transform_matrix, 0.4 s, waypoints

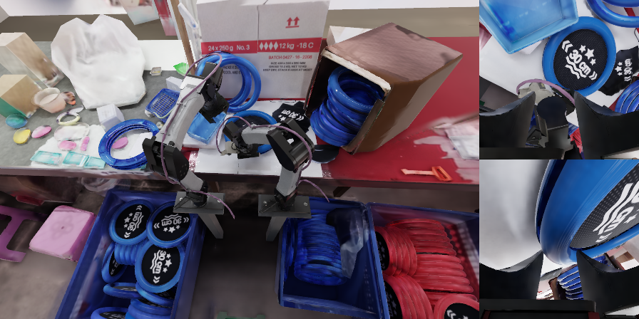R 263 -63 42, 41 -18 -89, 91 11 40, 49. L 292 107 247, 50 8 -86, 64 -71 30, 57. Camera -299 -40 866, 52 6 -85, 5 -100 -4
right matrix: -0.033 0.910 0.413 0.263 0.978 0.115 -0.176 -0.063 -0.207 0.399 -0.893 0.042; gripper: 0.049
left matrix: 0.587 0.636 0.502 0.292 0.700 -0.710 0.081 0.107 0.407 0.304 -0.861 0.247; gripper: 0.057

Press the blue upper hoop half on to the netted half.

right matrix: -0.041 0.911 0.411 0.259 0.978 0.120 -0.168 -0.063 -0.203 0.395 -0.896 0.070; gripper: 0.056
left matrix: 0.586 0.636 0.502 0.292 0.700 -0.709 0.082 0.107 0.408 0.303 -0.861 0.247; gripper: 0.056
